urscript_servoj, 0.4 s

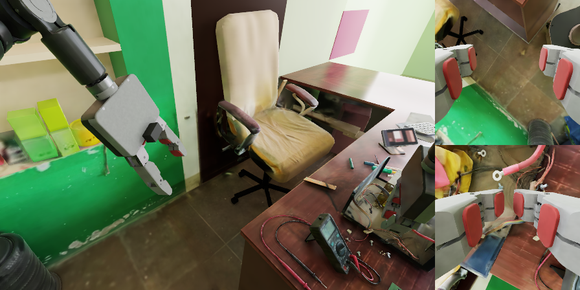R joints -30 57 -141 107 53 -121 -6, 439 -502 69, 16 -20 -97, -82 52 -25, 22. L joints -57 100 107 -48 -38 -93 -72, 501 125 216, 18 -33 -93, -93 24 -27, 106. Torso joints 35. Base. Camera 73 2 607, 82 0 -58, 0 -100 0
servoj([-0.5317, 1.0009, -2.4604, 1.8656, 0.9301, -2.1068, -0.1063]) # right
rq_move(202) # right
servoj([-0.9979, 1.7494, 1.8643, -0.8302, -0.6668, -1.6190, -1.2646]) # left
rq_move(0) # left
set_torso([0.035])
set_base([0.000, 0.000, 0.0000])

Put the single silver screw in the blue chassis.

servoj([-0.5365, 1.0484, -2.4515, 1.9404, 0.9535, -2.1864, -0.0096]) # right
rq_move(195) # right
set_base([0.000, 0.000, -0.0003])
